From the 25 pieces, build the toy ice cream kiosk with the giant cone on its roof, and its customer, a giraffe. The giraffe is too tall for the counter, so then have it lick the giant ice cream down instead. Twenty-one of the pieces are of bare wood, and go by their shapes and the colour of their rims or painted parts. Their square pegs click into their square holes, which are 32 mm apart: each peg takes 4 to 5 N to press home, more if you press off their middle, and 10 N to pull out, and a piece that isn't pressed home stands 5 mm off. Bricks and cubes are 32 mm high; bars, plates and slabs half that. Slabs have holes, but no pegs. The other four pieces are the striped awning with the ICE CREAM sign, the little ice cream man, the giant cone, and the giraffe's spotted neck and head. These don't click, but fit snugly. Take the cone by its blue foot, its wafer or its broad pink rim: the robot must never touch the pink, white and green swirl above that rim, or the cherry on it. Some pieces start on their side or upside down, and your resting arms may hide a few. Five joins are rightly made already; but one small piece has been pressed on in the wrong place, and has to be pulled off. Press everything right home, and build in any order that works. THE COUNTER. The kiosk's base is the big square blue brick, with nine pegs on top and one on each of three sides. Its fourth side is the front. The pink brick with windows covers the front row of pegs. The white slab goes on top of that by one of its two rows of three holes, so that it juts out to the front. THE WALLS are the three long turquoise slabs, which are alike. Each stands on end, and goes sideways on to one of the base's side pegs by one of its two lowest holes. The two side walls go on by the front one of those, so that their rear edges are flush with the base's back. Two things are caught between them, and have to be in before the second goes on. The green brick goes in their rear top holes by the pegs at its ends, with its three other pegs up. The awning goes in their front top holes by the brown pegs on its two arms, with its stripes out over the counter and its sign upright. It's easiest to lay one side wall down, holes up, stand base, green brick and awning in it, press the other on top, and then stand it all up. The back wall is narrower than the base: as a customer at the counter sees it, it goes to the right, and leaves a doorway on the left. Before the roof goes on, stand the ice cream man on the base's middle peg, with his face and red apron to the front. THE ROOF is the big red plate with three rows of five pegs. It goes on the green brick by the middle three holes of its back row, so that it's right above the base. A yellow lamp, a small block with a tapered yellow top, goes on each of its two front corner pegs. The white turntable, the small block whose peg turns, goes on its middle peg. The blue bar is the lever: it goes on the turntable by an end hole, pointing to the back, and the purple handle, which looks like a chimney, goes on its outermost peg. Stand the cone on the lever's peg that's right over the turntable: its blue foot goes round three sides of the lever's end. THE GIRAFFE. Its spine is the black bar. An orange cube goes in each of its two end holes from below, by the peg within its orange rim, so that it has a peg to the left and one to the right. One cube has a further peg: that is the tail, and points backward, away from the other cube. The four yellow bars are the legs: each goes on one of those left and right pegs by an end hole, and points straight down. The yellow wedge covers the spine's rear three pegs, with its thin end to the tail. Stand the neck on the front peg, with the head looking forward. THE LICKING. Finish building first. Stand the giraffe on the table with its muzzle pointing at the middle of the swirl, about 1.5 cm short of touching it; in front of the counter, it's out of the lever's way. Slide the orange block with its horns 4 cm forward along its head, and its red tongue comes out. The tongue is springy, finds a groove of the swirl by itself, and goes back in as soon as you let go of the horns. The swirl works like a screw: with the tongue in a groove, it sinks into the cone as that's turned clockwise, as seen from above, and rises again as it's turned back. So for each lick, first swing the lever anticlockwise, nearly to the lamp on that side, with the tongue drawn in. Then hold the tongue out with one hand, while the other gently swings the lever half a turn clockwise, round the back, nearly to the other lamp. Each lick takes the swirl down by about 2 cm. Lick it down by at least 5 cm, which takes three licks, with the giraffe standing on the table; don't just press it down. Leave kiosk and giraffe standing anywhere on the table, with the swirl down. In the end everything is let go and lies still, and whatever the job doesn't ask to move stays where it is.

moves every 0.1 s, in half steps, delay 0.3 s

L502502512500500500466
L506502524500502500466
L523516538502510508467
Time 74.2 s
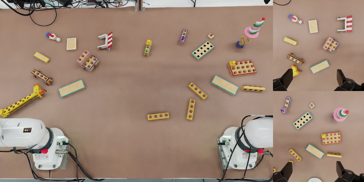C570 R638644400500600491600500505089e634595290 L383645398503600502600497498090e371595280

L543526553506518514484
L561536559508526520500
L573542561508532524500
L569538555508530522500
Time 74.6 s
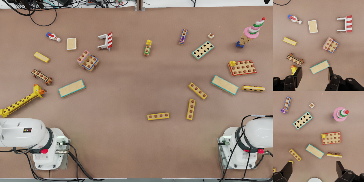C570 R638644400500600491600500505089e634595290 L385647400501600502600499496056e372595282

L567538553508532524500
L565536553508534524500
L557530549508530522500
L563532547506532522500
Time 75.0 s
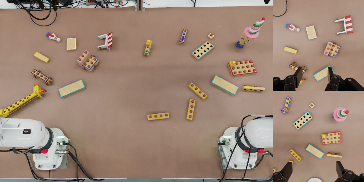C570 R638644400500600491600500505089e634595290 L396655406491599505598510482056e374596287

L565534547506536522500
L559528543506532520500
L565532539506534520500
L567534537506538522500
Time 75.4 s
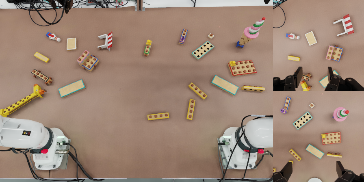C570 R638644400500600491600500505089e634595290 L405662411481598510592521468056e377598292

L555524533506532520500
L562530527506536520500
L566534525506540522500
L552524521506532518500
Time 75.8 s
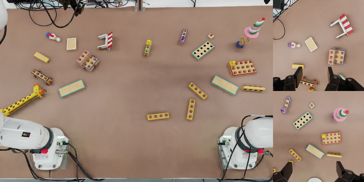C570 R638644400500600491600500505089e634595290 L415668415474595515583530454056e379599297

L556532511506534520500
L558538505506538522500
L562546495506546526500
L566550487504550528500
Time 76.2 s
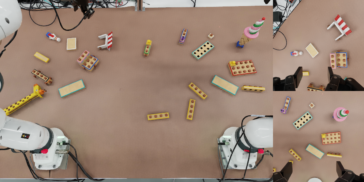C570 R638644400500600491600500505089e634595290 L423674416468592521572538442056e382601300

L564552481504550528500
L560550479504550528500
L554548479504550526500
L552548477504552526500
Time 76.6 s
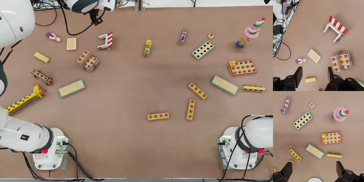C570 R638644400500600491600500505089e634595290 L433682414462588530552547429056e385602301

L550546477502552526500
L550546477502552526500
L550546477502552526500
L550546479502552526500
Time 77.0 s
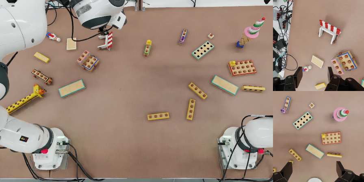C570 R638644400500600491600500505089e634595290 L441690410460582540527553419056e388602300

L550546481502552526500
L552546485502552526500
L554546489502550526500
L558546493500550526500
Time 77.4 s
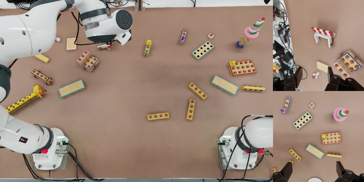C570 R638644400500600491600500505089e634595290 L448698406461577550499554416056e389602300

L562548499500552526500
L566548503500552526500
L566548507498552526500
L568546507498552524500
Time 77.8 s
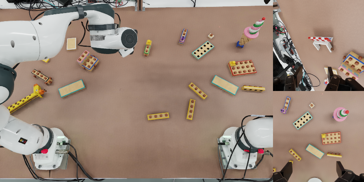C570 R638644400500600491600500505089e634595290 L456705405465573559471552420056e392604302

L568546509498552524500
L570544509500552524500
L570544511500550524500
L572544511500550524500
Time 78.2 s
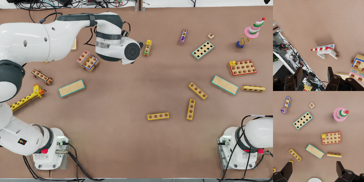C570 R638644400500600491600500505089e634595290 L464713405473570566446546429056e395607306

L576544513498550524500
L578542515498552524500
L578542517500552524500
L576544519500552524500
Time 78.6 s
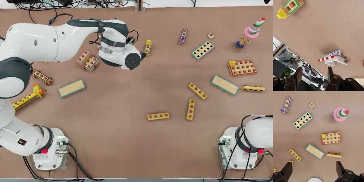C570 R638644400500600491600500505089e634595290 L473720405481568571425537445056e398610310

L576544519500552522500
L576544519500552522500
L576544519500552522500
L576544519500550522500
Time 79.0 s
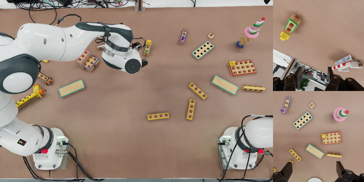C570 R638644400500600491600500505089e634595290 L482727406492567574410526466056e400614314

L578544519500552522500
L578544519500552522500
L576542519500552522500
L570540521500550520500
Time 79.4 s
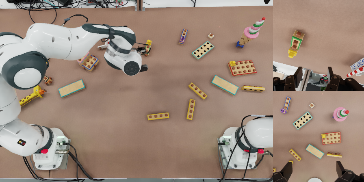C570 R638644400500600491600500505089e634595290 L490734407503568573402515489056e403619319

L556528519500538514500
L548524519502532512500
L544518519502526510500
L538512517502522506500
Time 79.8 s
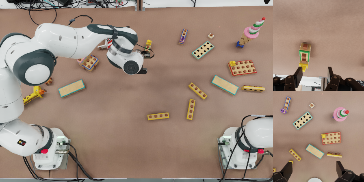C570 R638644400500600491600500505089e634595290 L498741408512571570401505512056e405625323

L534512519502516504500
L530512518504510502500
L528512518504508500500
L530512516504506500500
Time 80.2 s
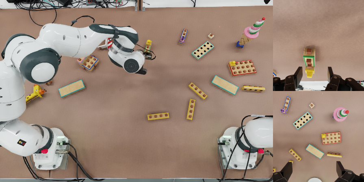C570 R638644400500600491600500505089e634595290 L501744409515572568402500521056e406628326

L528508514504506500500
L526506516504506500500
L522506520504506500500
L520504518504506500500
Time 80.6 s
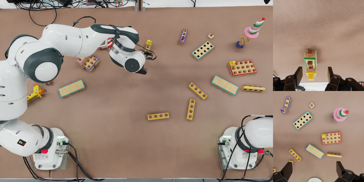C570 R638644400500600491600500505089e634595290 L503746410516572568403500522056e407631327

L518500516504506500500
L520498510504506500500
L520496508502506498500
L518496508502506498500
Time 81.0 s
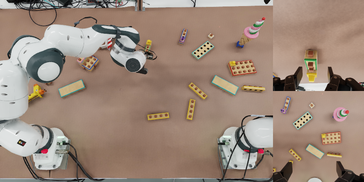C570 R638644400500600491600500505089e634595290 L503748412515572568403500522056e407632328

L518496508504506500500
L516496508
L516496508
L516496508
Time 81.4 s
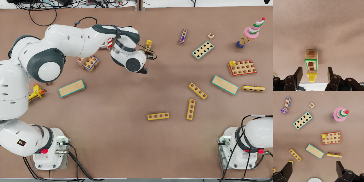C570 R638644400500600491600500505089e634595290 L503748412516572568403500523056e407632328

L516496508
L516496508
L514498506
L512500504
L506500502
hold
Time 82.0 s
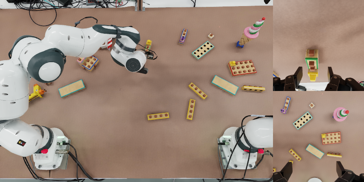C570 R638644400500600491600500505089e634595290 L505747413517571569403499524056e408633328

hold
hold
L510500504500500498500
L516500506
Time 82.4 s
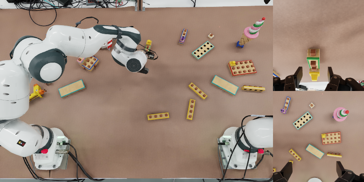C570 R638644400500600491600500505089e634595290 L505747413517571569403499525056e408634329

L518514518
L518530530
L515544540
L515548542
L513540534
L516532530
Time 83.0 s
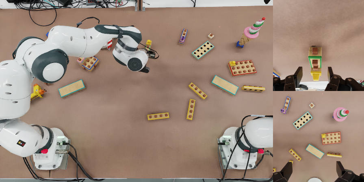C570 R638644400500600491600500505089e634595290 L507749416517570569403500525056e410637330

L514522526
L514516522
L512514520
L510512516
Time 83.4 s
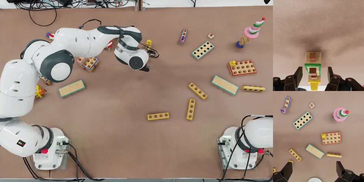C570 R638644400500600491600500505089e634595290 L508755421517571569403500525056e411644333

L510512516
L510512514
L508512514
L508508510
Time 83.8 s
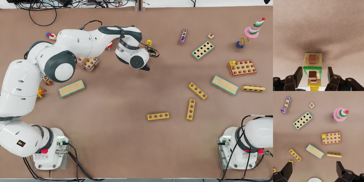C570 R638644400500600491600500505089e634595290 L509758423517571569403500525056e412647334

L506506508
L506502506
L504500504
L504498502
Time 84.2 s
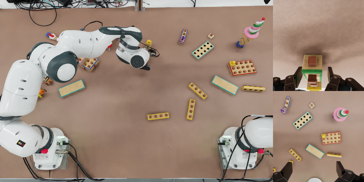C570 R638644400500600491600500505089e634595290 L510759425517570569403500525056e413649335

hold
hold
hold
hold
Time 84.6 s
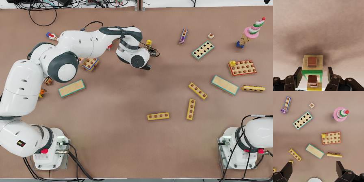C570 R638644400500600491600500505089e634595290 L510759425518570569403500525056e413650335

hold
hold
L500502500498498500490
L500502500498498500490
L500502498498498500491
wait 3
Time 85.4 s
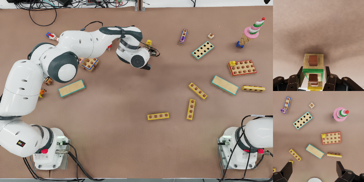C570 R638644400500600491600500505089e634595290 L510759426518570569403500525046e413650335

hold
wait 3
L498500500500498500460
L498498500500500500460
L498498500500500500460
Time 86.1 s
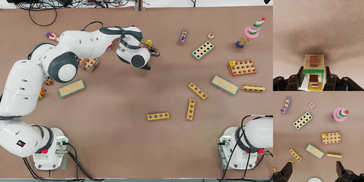C570 R638644400500600491600500505089e634595290 L510759425517571569403500524046e413650335

L498498500500500500468
L498498500500500500468
L498498500500500500468
L498484500
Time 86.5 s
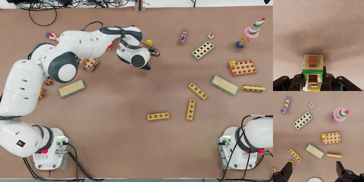C570 R638644400500600491600500505089e634595290 L510759425517571568403500524032e413650335

L496470500
L492442500
L486414500
L484420498
L474414494496488496490
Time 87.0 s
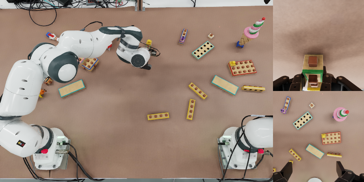C570 R638644400500600491600500505089e634595290 L511758426517571568403500524032e413649334

L464414487490474490490
L456412485488464486490
L450406485488458484490
L446404483486452482490
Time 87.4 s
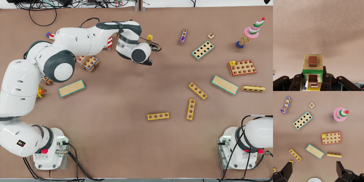C570 R638644400500600491600500505089e634595290 L511747428517571568402504519032e411644333

L442406481486450482490
L440410479486448482490
L438416477488448482490
L436422475488446482490
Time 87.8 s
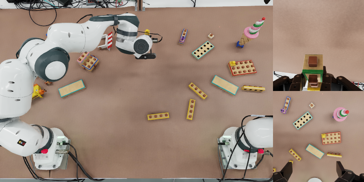C570 R638644400500600491600500505089e634595290 L508734428509575565401514498032e408637331

L436428473488446482490
L436432471488446482490
L438434471488446482490
L438438469488446482490
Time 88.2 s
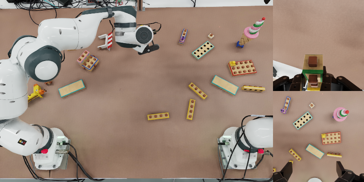C570 R638644400500600491600500505089e634595290 L502723427501579561407523472032e406631328

L439440467488446484490
L441442465488444484490
L441444463490444486490
L445444463490444486490
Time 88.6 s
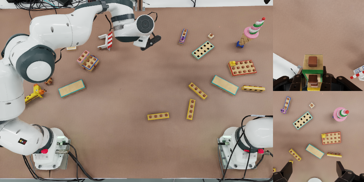C570 R638644400500600491600500505089e634595290 L497715425494584554420528448032e404626325

L447446463490444488490
L449446463488442488490
L451448461488442488490
L455450459488442488490
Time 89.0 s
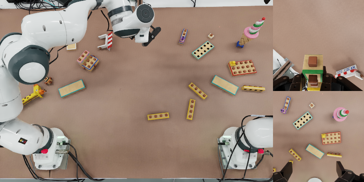C570 R638644400500600491600500505089e634595290 L491709420488589545438529427032e402623323

L457452457488442490490
L457454455488442490490
L459456453488442492490
L459458451488442492490
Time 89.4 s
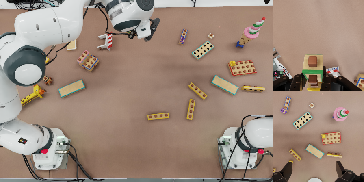C570 R638644400500600491600500505089e634595290 L486704414484593534462525411032e402620321

L461458447488442494490
L463460445488442494490
L465462443488442496490
L467464441486440496490
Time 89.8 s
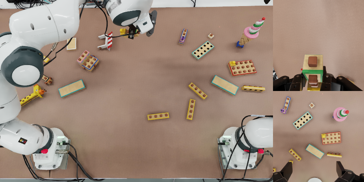C570 R638644400500600491600500505089e634595290 L483700408482596521488519403032e401619320

L469466439486440498490
L471470440486440498490
L473472440484442500490
L475474438484442502490
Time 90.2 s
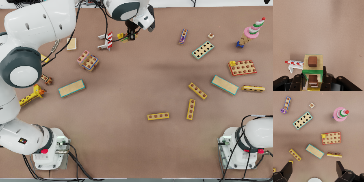C570 R638644400500600491600500505089e634595290 L481696399482598507515510402032e401618319

L475476436484442502490
L479478436484442502490
L481480434482442504490
L481484432482442506490
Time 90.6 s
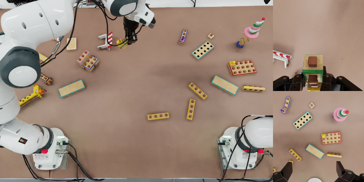C570 R638644400500600491600500505089e634595290 L481695390485599492540499408032e400618319

L483488430480442508490
L485492430480442508490
L485496428480444510490
L485500428478444510490
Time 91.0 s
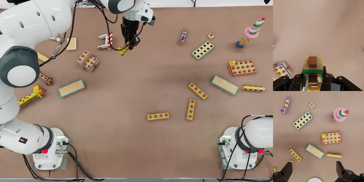C570 R638644400500600491600500505089e634595290 L483693380490597477562488422032e399617319

L485504426478444512490
L489506426476446514490
L491510426476446514490
L497514428476446514490
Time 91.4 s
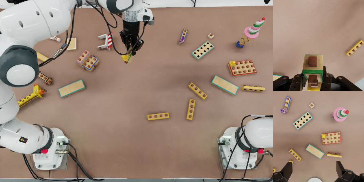C570 R638644400500600491600500505089e634595290 L486694370498593462579478442032e398617319

L501516430476446514490
L503520432474446514490
L505522434474448514490
R496502510500500500460 L507524436472448516490
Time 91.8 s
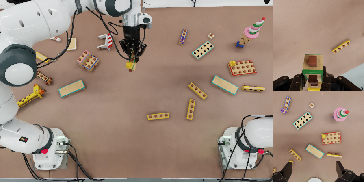C570 R638644400500600491600500505089e634595290 L490696360507586449590473466032e397616319

R492502520500498500460 L509526438472450516490
R464512521496492502460 L513526440470450516490
R436520523494486504462 L517528440470452516490
R412526521492482506478 L513526448472456516490
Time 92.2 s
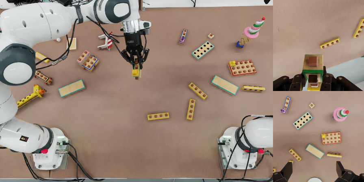C570 R638644400500600491600500505073e634596290 L496699351518576437595471492032e396616319

R400526516490480506486 L511524456474462516490
R400524512490480506500 L509522462476466516490
R428514507492486506500 L500516472482474514490
R428512503492486506500 L504516474482474514490
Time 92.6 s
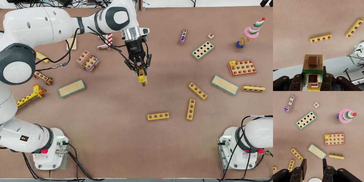C570 R628648403500599488599502512035e632596294 L501703344529566431595474516032e395616320

R424514499490486506500 L510518474478474514490
R412516497490484506500 L514520472474472514490
R430512497492486506500 L508520478480478512490
R426514495492486506500 L510522478478478512490
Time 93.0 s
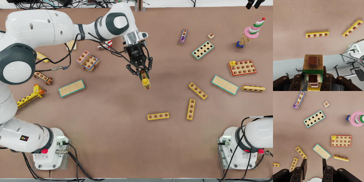C570 R617651404499599485598504519035e630597298 L505704340536560428593478528032e395616320

R422514491490486506500 L516520478476476512490
R410516487488484506500 L520520474472472512490
R430510489490488504500 L512518478478478512490
R428512487492488504500 L512518478476480512490
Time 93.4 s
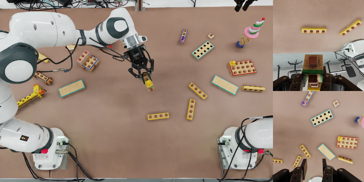C570 R606654403499598481596506526035e628598300 L508706338542553426591483539032e395618321

R424514483490488504500 L516514480474478512490
R412516477490488504500 L520514480470476510490
R430510481492490504500 L512514482476480510490
R428512477492492502500 L512514482474482510490
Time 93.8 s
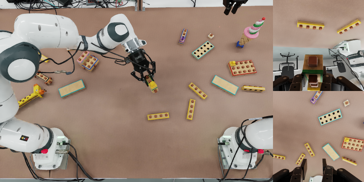C570 R595657401499597478594508533035e626599303 L512708336548545425587488549032e396619323

R426512471490492502500 L516512484472480510490
R415516463488490502500 L520510484468478509490
R432510471490494502500 L512512486474484510490
R433512465490492502500 L512512486472484510490
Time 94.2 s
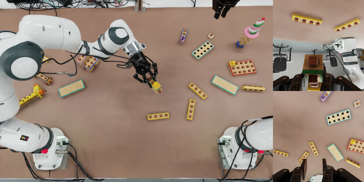C570 R585660398500597474591510540035e624600304 L516709334555537425582494557032e396622325

R431512459490492502500 L516508488470482510490
R423516449490490502500 L522506488466480509490
R441512459492494502500 L512508488474486510490
R441514451490494502500 L510508488474488510490
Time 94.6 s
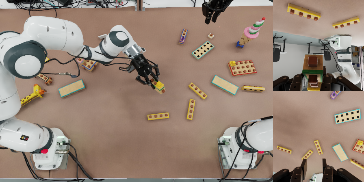C570 R575663393502596471588512545035e621601305 L520710334561528426577501564032e397625328

R441518443490492502500 L510506490474488508490
R439520437488492500500 L512502492474488508490
R449518447490494500500 L508502492478490508490
R455516449492494500500 L504502492480492508490
